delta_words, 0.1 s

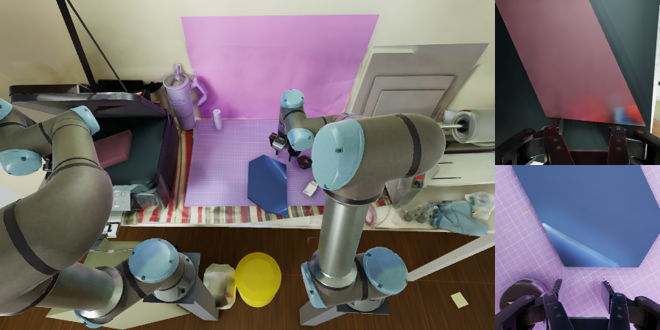R 138 937 675, 0 100 1, -86 -1 51, 53. L -614 766 537, 0 98 21, 2 21 -98, 53. Camera 974, -1 83 56, 100 2 0

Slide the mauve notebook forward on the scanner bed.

R left 12 down 11 away 2 tipaway 0 close 1 L right 16 away 1 tipaway 0 close 1
